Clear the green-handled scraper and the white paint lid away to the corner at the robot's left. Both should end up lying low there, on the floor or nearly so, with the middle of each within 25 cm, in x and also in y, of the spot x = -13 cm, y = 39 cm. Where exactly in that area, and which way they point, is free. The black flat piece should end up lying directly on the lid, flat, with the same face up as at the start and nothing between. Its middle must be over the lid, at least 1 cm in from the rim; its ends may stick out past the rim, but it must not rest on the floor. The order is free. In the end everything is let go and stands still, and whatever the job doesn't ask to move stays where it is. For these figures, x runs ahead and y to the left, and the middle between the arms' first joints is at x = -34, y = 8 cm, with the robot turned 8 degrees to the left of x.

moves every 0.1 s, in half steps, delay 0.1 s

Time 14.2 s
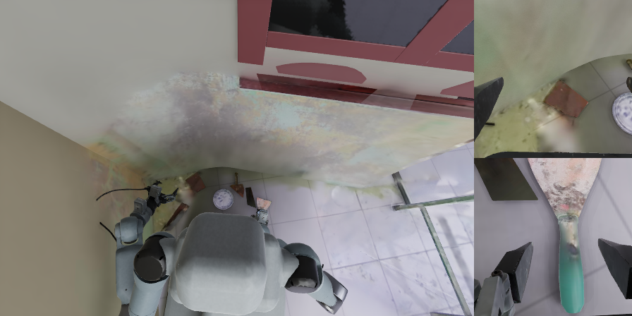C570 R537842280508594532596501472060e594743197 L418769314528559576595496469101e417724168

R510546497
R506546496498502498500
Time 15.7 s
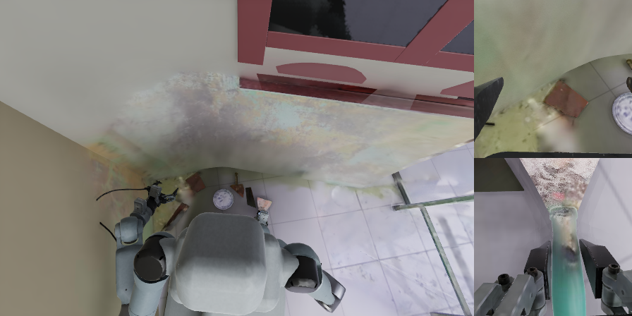C570 R539849279510595531596500471027e593744198 L418769314528559576595496469101e417724168

R496426506
R494428504
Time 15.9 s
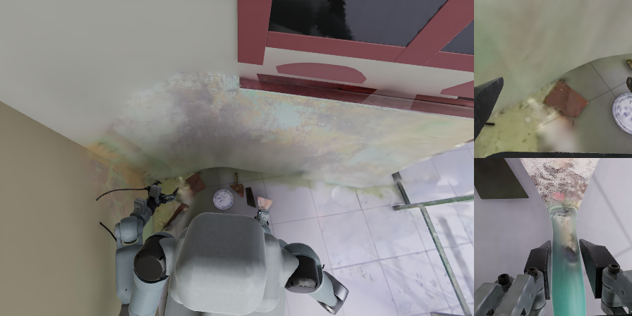C570 R539840279509595531596500471027e595742196 L418769314528559576595496469101e417724168

R496454506
R496482504
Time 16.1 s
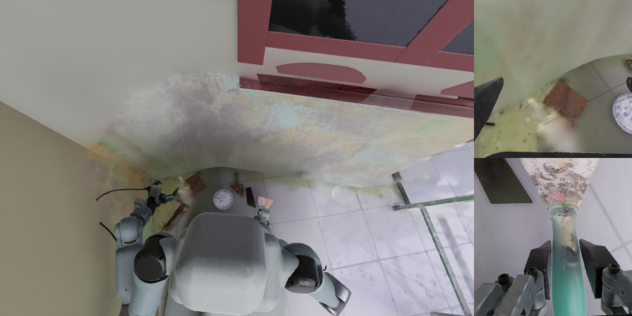C570 R539835280509595531596501471027e596741196 L418769314528559576595496469101e417724168

R500496500
hold
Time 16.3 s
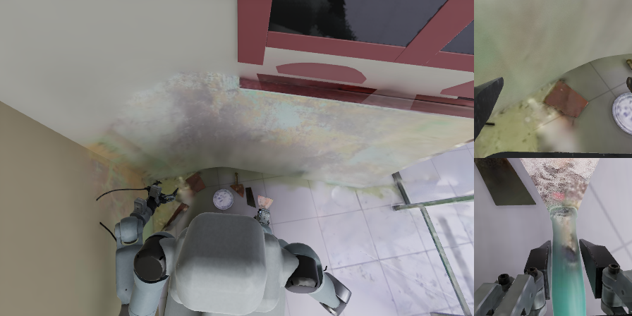C570 R538835280509595531596501471027e596741196 L418769314528559576595496469101e417724168

R500496502
R500496502
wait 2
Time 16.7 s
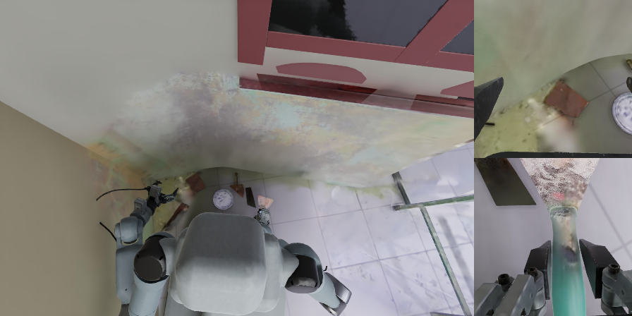C570 R538834280509594532596501471027e596741196 L418769314528559576595496469101e417724168

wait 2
R486506499500490500490
R472510498500482500490
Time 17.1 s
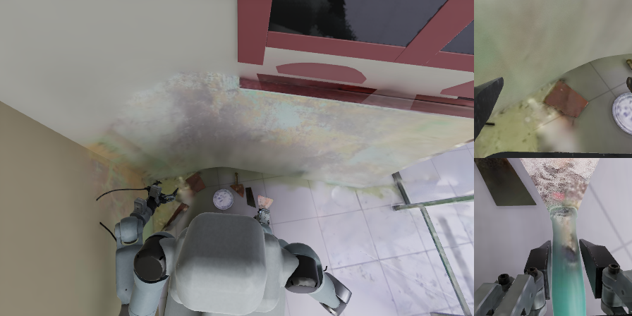C570 R538834280508595532596501472027e596741196 L418769314528559576595496469101e417724168

R454518496500472500490
R442524496500464498490
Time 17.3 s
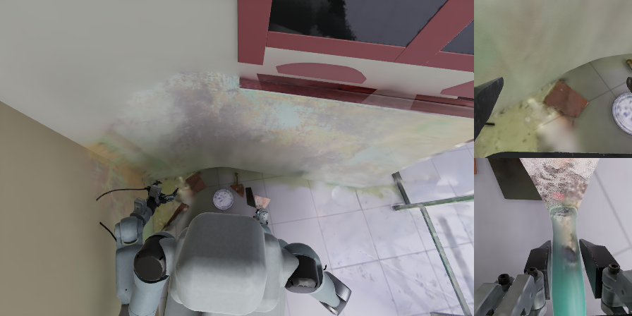C570 R535836280506595532598501480027e596741197 L418769314528559576595496469101e417724168

R434524495500464500490
R428520494500468500490
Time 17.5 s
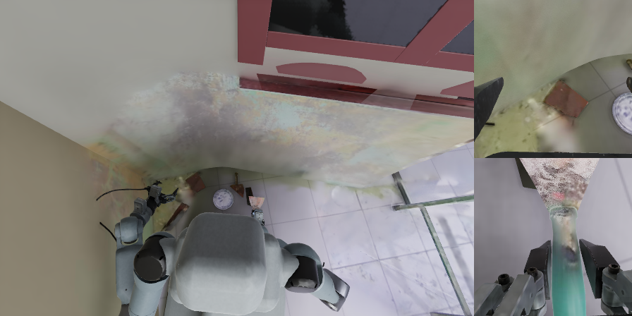C570 R527838279501594533600501496027e596743201 L418769314528559576595496469101e417724168

R444514498500476500490
R450512496500474500490e510510551
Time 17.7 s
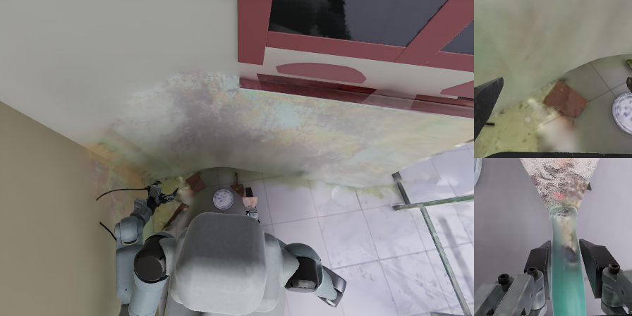C570 R522839279498594533600501503027e595745203 L418769314528559576595496469101e417724168

R458510499500466500490e523504564
R454508498500460500490
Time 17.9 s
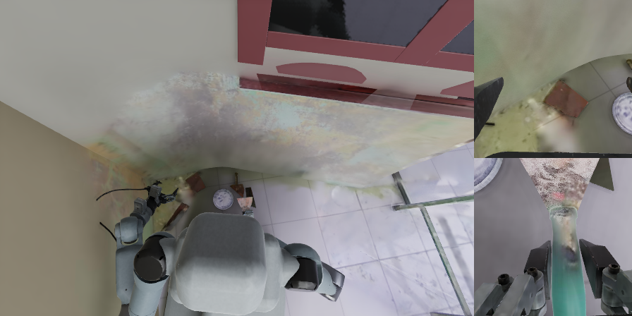C570 R515840278493595532599501517027e596746209 L418769314528559576595496469101e417724168

R452508498502460500490
R446508496502462500490
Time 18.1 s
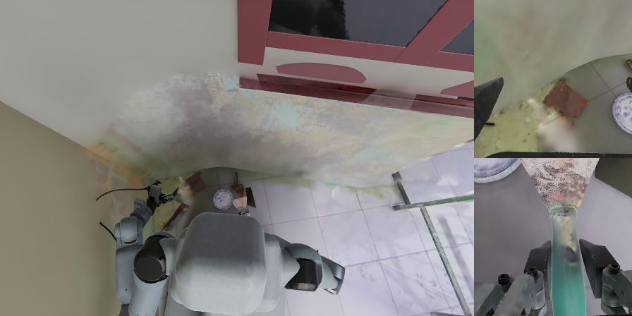C570 R512841278490594531596501527027e597746213 L418769314528559576595496469101e417724168

R446508496500462498490e504508583
R440506497500462500490e501508596
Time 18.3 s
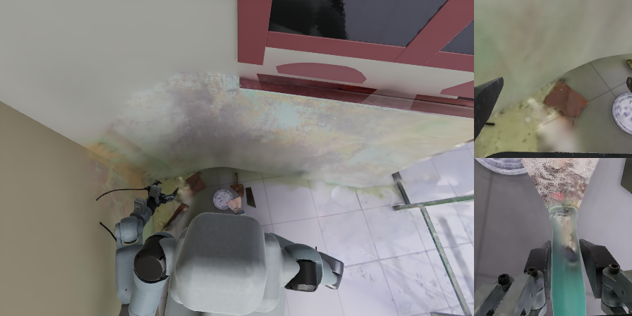C570 R506842277486594530592501540027e597747219 L418769314528559576595496469101e417724168

R442506502502460498490
R440508497500460498490
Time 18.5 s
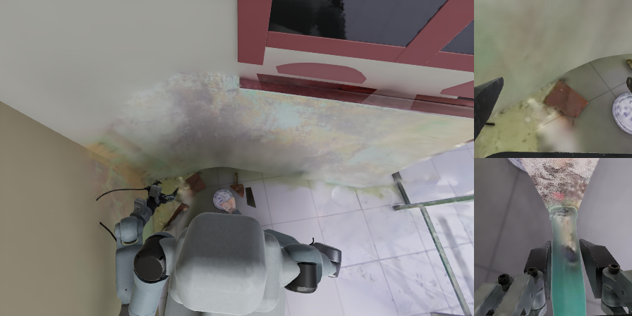C570 R500842277482594527585501553027e597748228 L418769314528559576595496469101e417724168

R436506497500462500490e481506589
R440506501502462500490e482498605
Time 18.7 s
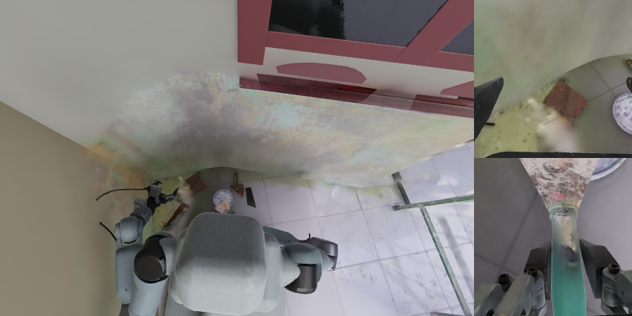C570 R494843276479595524577501564027e595749235 L418769314528559576595496469101e417724168

R446506502502464500490
R468506500500478500490
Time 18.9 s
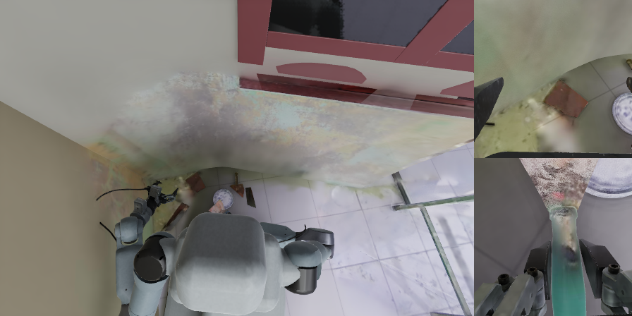C570 R487843276475594522568501574027e594749244 L418769314528559576595496469101e417724168

R474506500500482498490e483490569
R472506498500480498490e478488575
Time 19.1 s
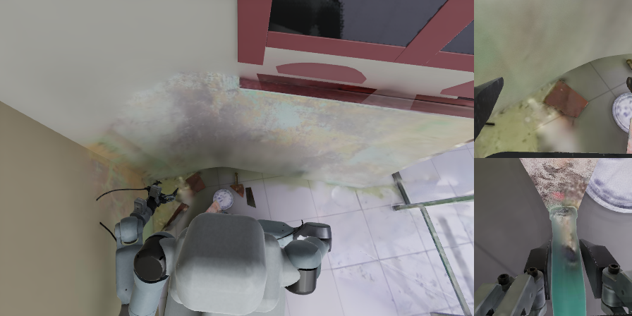C570 R484844275474595518561502579027e591748253 L418769314528559576595496469101e417724168

R470502504502480500490
R480504500502484500490
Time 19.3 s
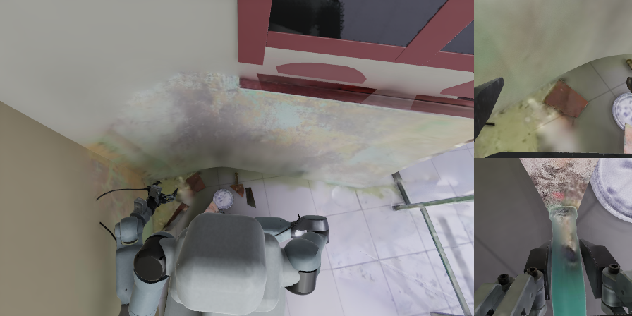C570 R481843276472595517557501582027e590747257 L418769314528559576595496469101e417724168

R484504501502488500490e482486551
R486504501500490500490e481482559
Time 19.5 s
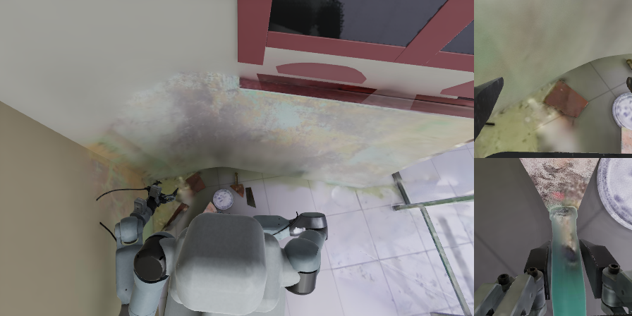C570 R478844275471594516552502585027e588746263 L418769314528559576595496469101e417724168

R490504505502490498490
R490504501502492498490
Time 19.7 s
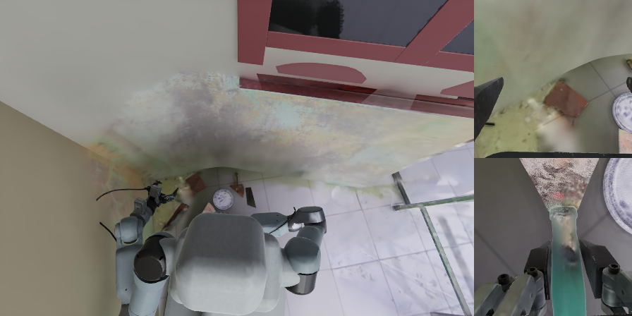C570 R478844276471594516550501587027e587745266 L418769314528559576595496469101e417724168

R486502497500492500490e480482547
R486502501500492500490e477476558
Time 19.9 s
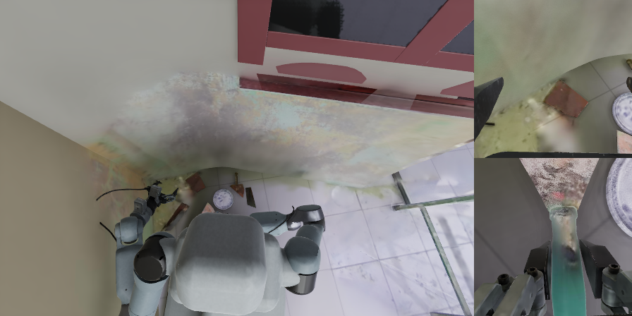C570 R476844275471595514548501588027e585744269 L418769314528559576595496469101e417724168

R493502508502492498490
R498504504
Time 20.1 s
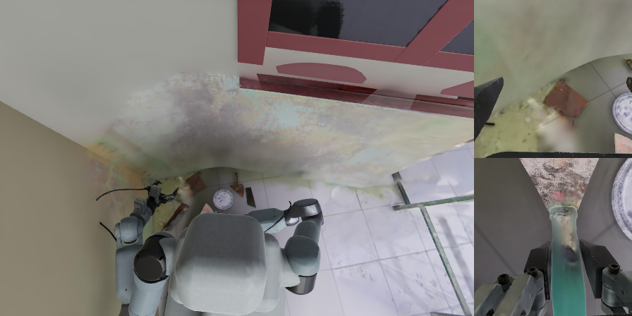C570 R475844275470594514545501589027e583742274 L418769314528559576595496469101e417724168

Re495492514
Re495494512
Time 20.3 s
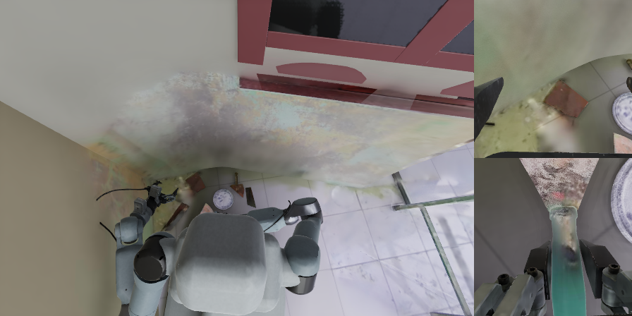C570 R475844275471595514544501590027e582742275 L418769314528559576595496469101e417724168

hold
hold
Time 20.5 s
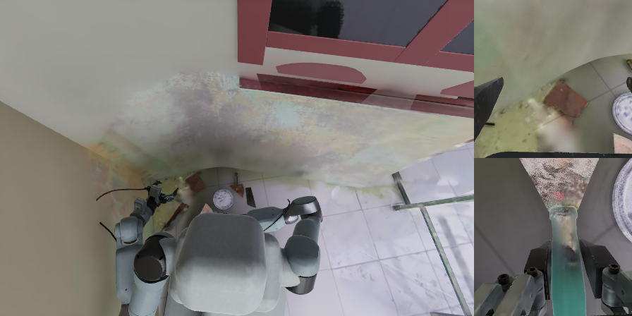C570 R475844275471595513544501590027e582741276 L418769314528559576595496469101e417724168

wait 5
R504516498
R508528499
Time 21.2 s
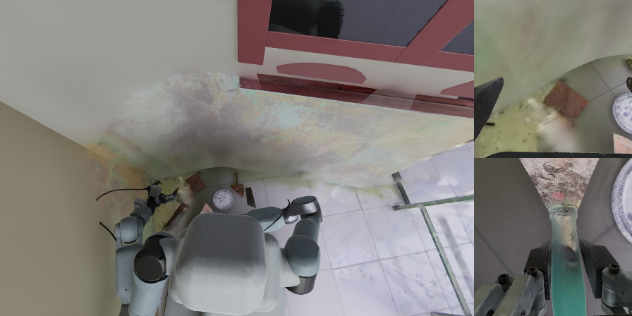C570 R475845275470594514544501590027e582741276 L418769314528559576595496469101e417724168

R512532497e486488525
R508526497e481484533
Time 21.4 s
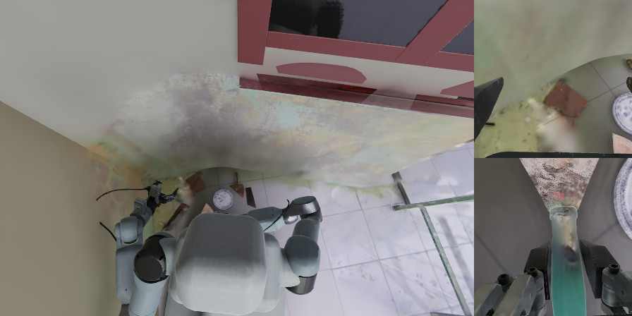C570 R476848275470595514544501590027e581741277 L418769314528559576595496469101e417724168

R508520503
R508518503
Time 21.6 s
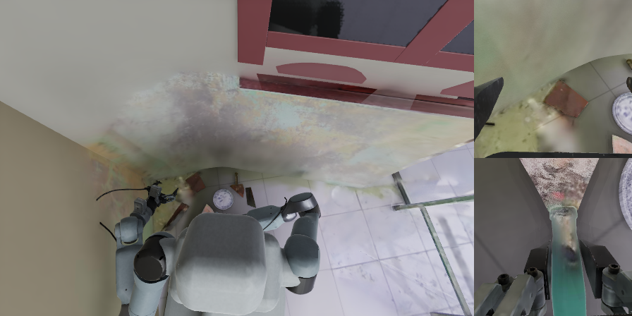C570 R476850275470595514544501590027e579740280 L418769314528559576595496469101e417724168

R504514498
R502510498e487490519
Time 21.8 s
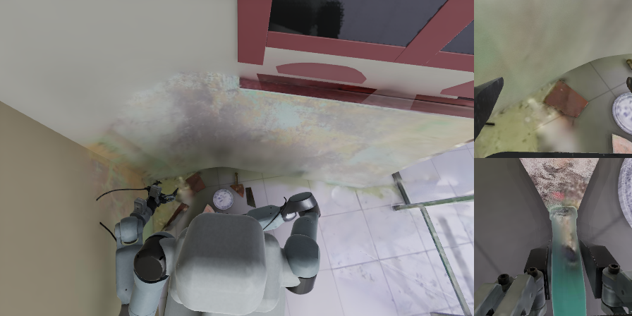C570 R477852275471595514544501590027e579739281 L418769314528559576595496469101e417724168

R500512496e484490523
R502512502
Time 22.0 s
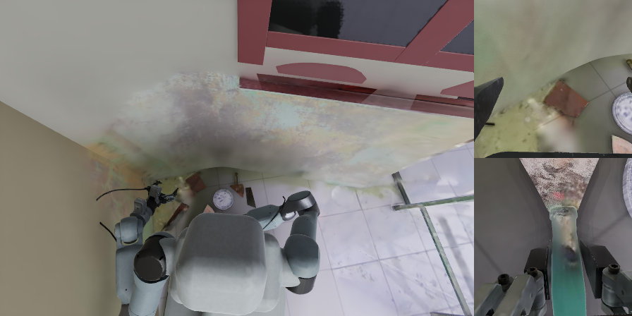C570 R477853275470595513544501590027e578739282 L418769314528559576595496469101e417724168

R504512502
R502508500
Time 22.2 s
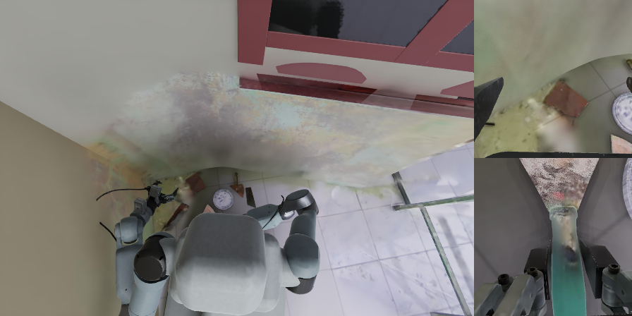C570 R477854275471595514544501590027e577739283 L418769314528559576595496469101e417724168

hold
hold
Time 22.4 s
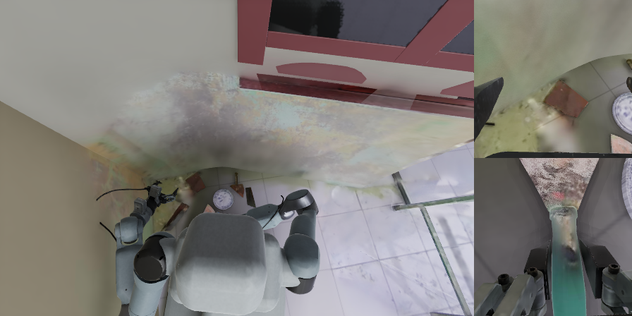C570 R477854275471595514544500590027e576739283 L418769314528559576595496469101e417724168

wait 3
R500500498500500502516
R500500498500500500516
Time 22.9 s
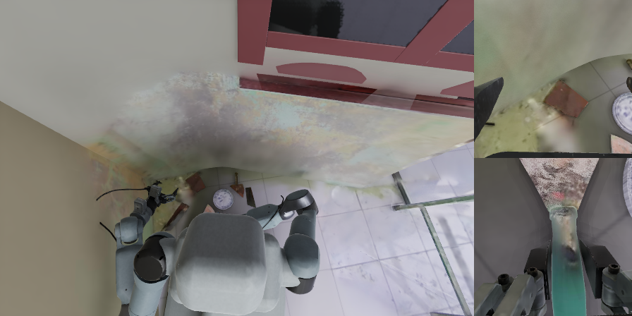C570 R477854275470594514544501590027e576739283 L418769314528559576595496469101e417724168

R504500500500500500514
R500500500500500500505
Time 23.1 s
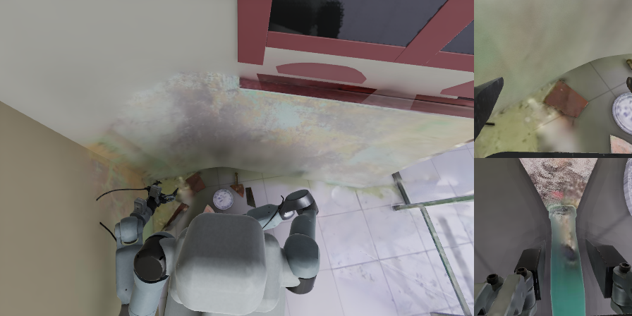C570 R477855275470595514544501590041e576739283 L418769314528559576595496469101e417724168

hold
hold
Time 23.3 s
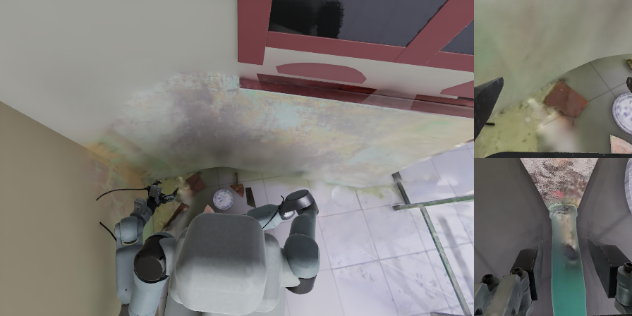C570 R477855275470594514544501590041e577739283 L418769314528559576595496469101e417724168

hold
R500486500
R500470500
R508444505
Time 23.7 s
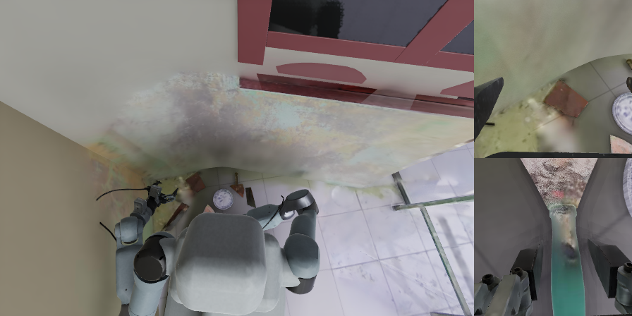C570 R477853275471595514544500590041e577738283 L418769314528559576595496469101e417724168

R515424511
R530428526502508502500e538448531
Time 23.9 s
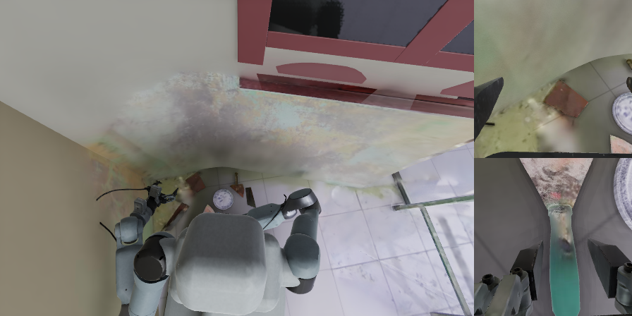C570 R479847275471595514544500590041e580735284 L418769314528559576595496469101e417724168

R541442537502514504500e542444527
R553472542504522504506
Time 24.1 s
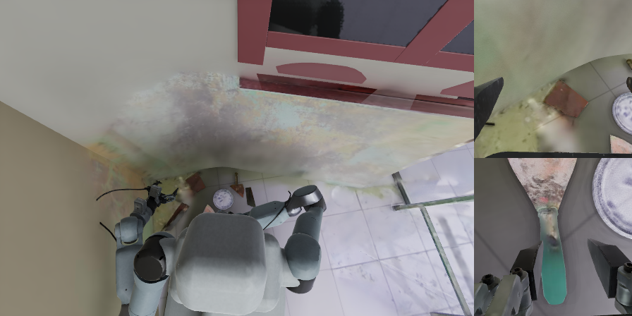C570 R482840279471594516548500588041e584731287 L418769314528559576595496469101e417724168

R553492540506532504506
R553502538504536504509
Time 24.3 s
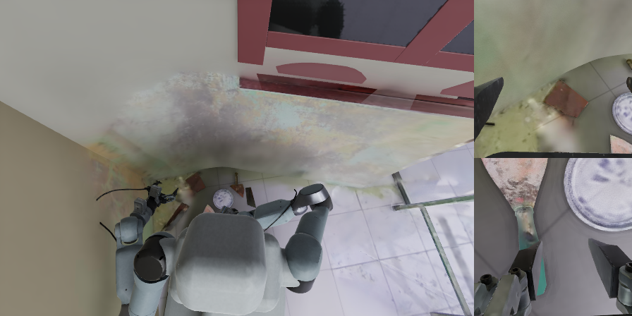C570 R488838284471593520556499583044e589728286 L418769314528559576595496469101e417724168

R553504540504536504506
R534502527504522502500
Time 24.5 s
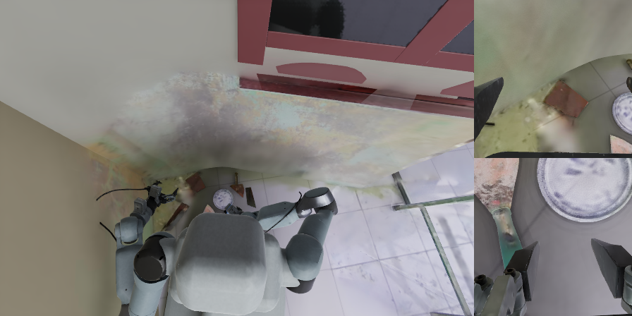C570 R495839289473592527568499573050e594728282 L418769314528559576595496469101e417724168

R534504525502522502505
R545504538504532504500
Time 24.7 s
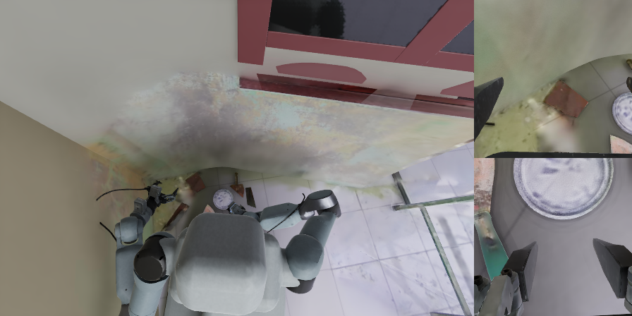C570 R497839290474592529572499570052e596728280 L418769314528559576595496469101e417724168

R538506529504522502500
R538508527504522502505
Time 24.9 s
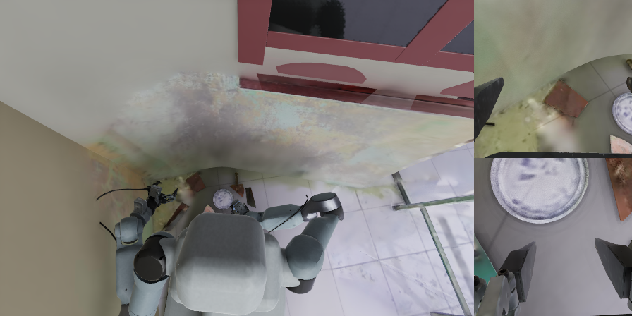C570 R501839294476591533578499562054e599728278 L418769314528559576595496469101e417724168

R547506540506530504505
R540506529502522500500
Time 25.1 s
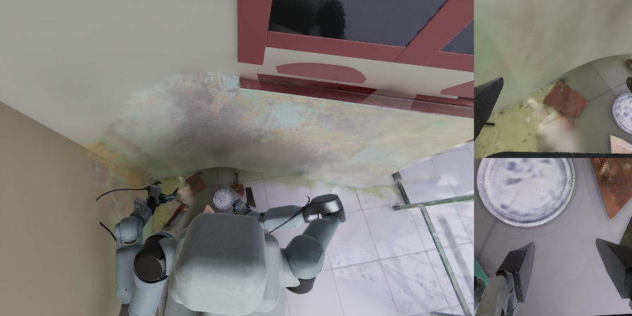C570 R505839297477590536583499555057e601728276 L418769314528559576595496469101e417724168

R538506529502522500506
R543504537504528504505
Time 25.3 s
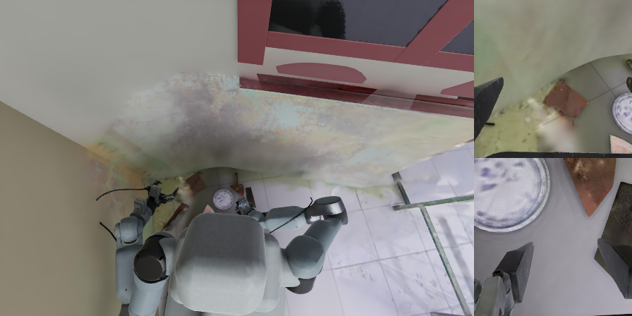C570 R509840300480590539588499547060e603728273 L418769314528559576595496469101e417724168

R542506529504522502500
R532506523504518500505
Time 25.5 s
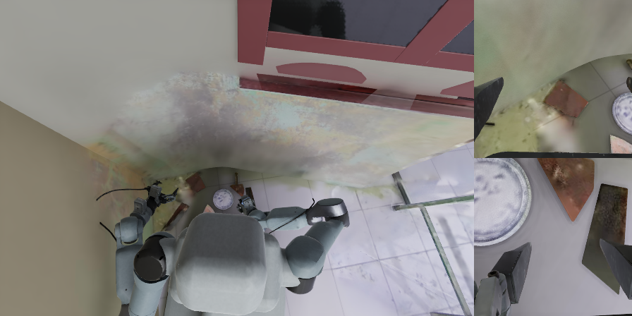C570 R513840303482589542592500540063e604728272 L418769314528559576595496469101e417724168

R528504522502520502500
R532506525502518502500
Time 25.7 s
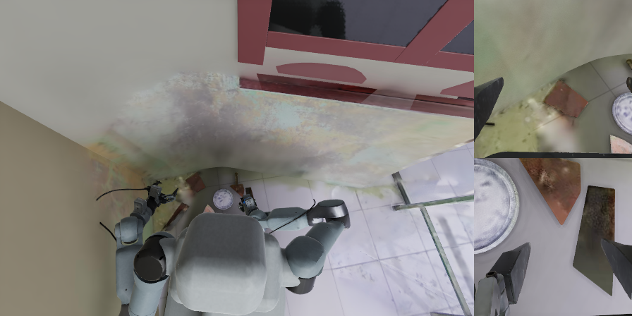C570 R515841305484589544594500534065e605728271 L418769314528559576595496469101e417724168

R528504522502514500500
R519504513502510500500e505506484
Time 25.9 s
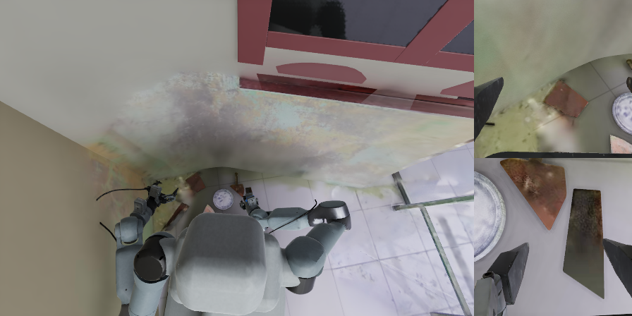C570 R518841307486588545596500529067e605728269 L418769314528559576595496469101e417724168

R515502513502510500500e505506484
R515504511502510500500
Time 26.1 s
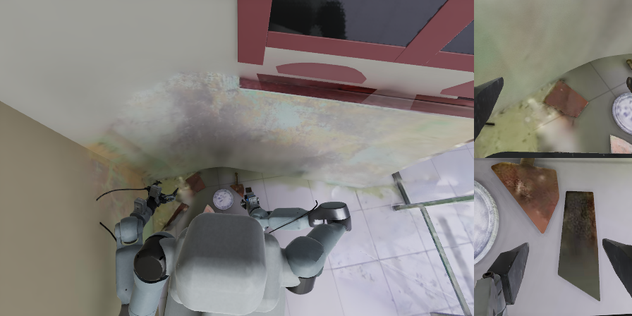C570 R520841309488588546597500526067e606728268 L418769314528559576595496469101e417724168

R515502511502508500500
R515502507500506500500
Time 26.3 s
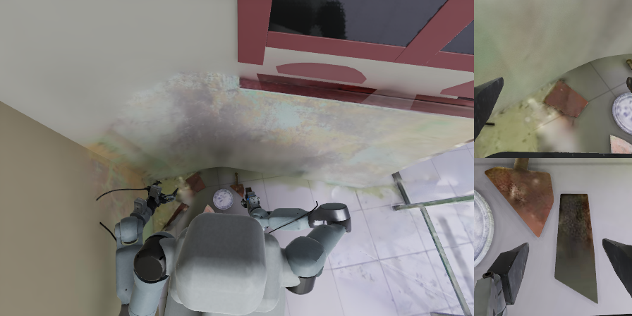C570 R521841310489588547597500523067e606729267 L418769314528559576595496469101e417724168

R515502509500506500500
R513502511502508500500
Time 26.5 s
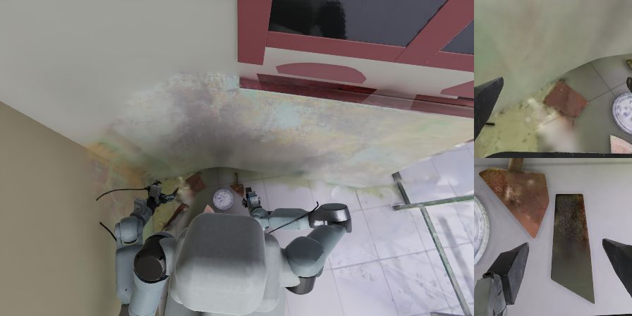C570 R522841310489588547598500521067e606729267 L418769314528559576595496469101e417724168

R510502507500506500500
R506502502
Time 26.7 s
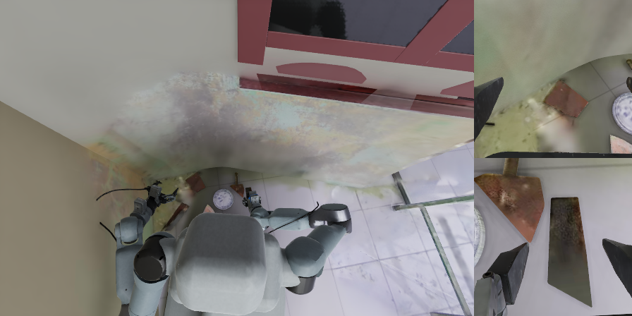C570 R523842311490587548598500519067e606729267 L418769314528559576595496469101e417724168

R504500504
R504500504
